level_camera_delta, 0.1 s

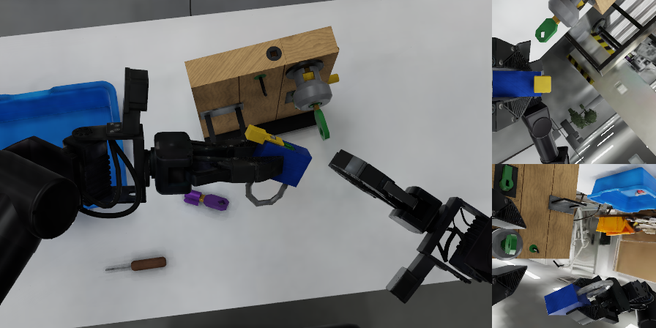R 144 915 208, -83 -6 56, -2 -99 -13, 46. L 35 825 190, 98 17 7, 17 -73 -66, 28. Camera 1178, 0 98 22, 100 0 0

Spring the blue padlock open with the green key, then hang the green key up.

R508499518498501503501 L500500500500500500472
